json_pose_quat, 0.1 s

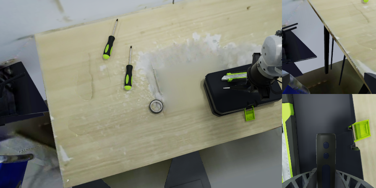R 363 -396 133, -1 0 -100, -98 21 1, 18. L 251 397 151, 74 -33 -58, -39 -92 2, 80. Camera 162 16 962, 30 -8 -95, -25 -97 0
{"right": {"position": [0.363, -0.396, 0.133], "rotation": [0.005, 0.628, -0.778, -0.001], "gripper": 0.018}, "left": {"position": [0.251, 0.397, 0.151], "rotation": [0.101, 0.873, -0.172, 0.445], "gripper": 0.080}}

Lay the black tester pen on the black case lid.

{"right": {"position": [0.356, -0.448, 0.125], "rotation": [0.002, 0.635, -0.773, 0.003], "gripper": 0.000}}
